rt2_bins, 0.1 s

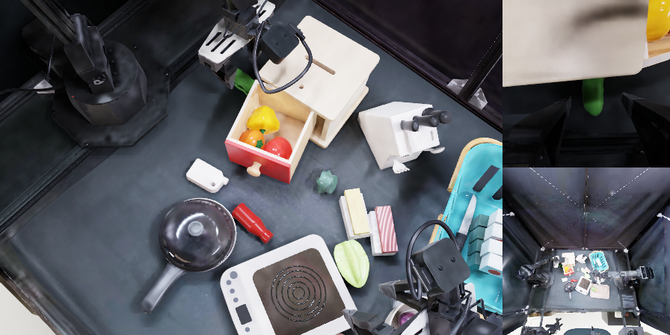R -12 -87 155, -5 72 -70, -91 25 32, 60. L 181 318 50, -4 -18 -98, -100 -7 5, 60. Camera -184 -47 849, 28 26 -92, 67 -74 -1

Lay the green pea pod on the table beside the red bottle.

0 128 128 128 128 128 128 0 128 128 126 129 127 129 0
